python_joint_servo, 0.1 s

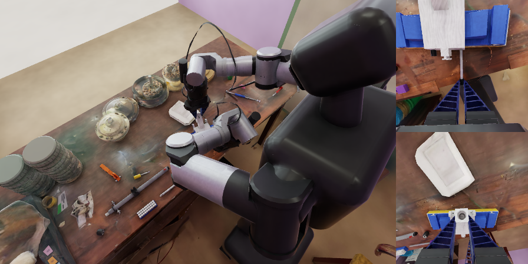R joints -83 -17 62 -38 -75 81 -30, 466 -58 91, 1 0 -100, -38 -92 -1, 28. L joints -73 24 -87 -106 47 81 5, 275 -18 40, 26 -4 -97, -36 -93 -5, 11. Camera 49 386 910, 37 -39 -85, -72 -69 0
right.servo_j([-1.453, -0.296, 1.090, -0.656, -1.315, 1.421, -0.529])
right.gripper.move(0.028)
left.servo_j([-1.275, 0.417, -1.522, -1.850, 0.823, 1.407, 0.094])
left.gripper.move(0.011)

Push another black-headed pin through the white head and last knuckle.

right.servo_j([-1.452, -0.296, 1.091, -0.658, -1.317, 1.422, -0.529])
right.gripper.move(0.000)
left.servo_j([-1.288, 0.406, -1.512, -1.815, 0.834, 1.403, 0.116])
left.gripper.move(0.000)
